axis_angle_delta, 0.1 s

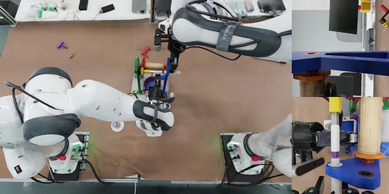R 351 -86 308, -29 4 -96, 95 -9 -29, 27. L 391 -22 212, 99 -9 10, 10 -2 -99, 0. Camera -10 28 930, 33 2 -94, 0 -100 -3

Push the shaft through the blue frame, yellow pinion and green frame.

right position: 0.1 -0.3 0.0; rotation: -0.96 0.28 -0.02 0.1; gripper: 2.7
left position: 0.1 -0.1 -0.6; rotation: -0.21 0.79 0.58 0.1; gripper: 0.0
